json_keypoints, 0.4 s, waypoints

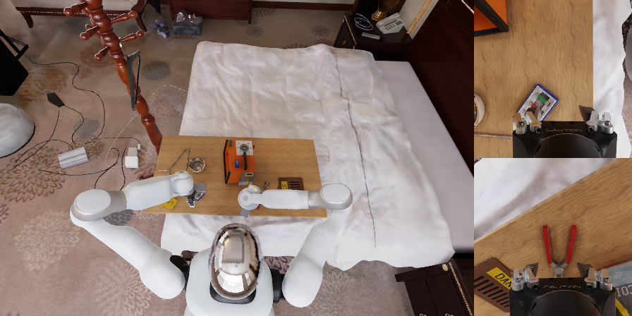R 463 -103 165, 44 -22 -87, 44 90 0, 69. L 416 238 176, 18 -5 -98, -98 -6 -18, 71. Camera -92 1 1411, 54 3 -84, 8 -100 2
{"right": {"points": [410.3, -76.4, 270.1, 443.1, -142.6, 165.6, 482.5, -62.6, 165.4]}, "left": {"points": [394.2, 243.6, 293.9, 371.0, 235.1, 167.9, 460.8, 240.4, 184.1]}}

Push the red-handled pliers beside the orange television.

{"right": {"points": [417.1, -175.8, 300.7, 451.4, -242.8, 196.9, 490.8, -161.7, 196.8]}, "left": {"points": [384.0, 151.6, 283.3, 381.8, 108.3, 162.3, 462.8, 147.6, 181.8]}}
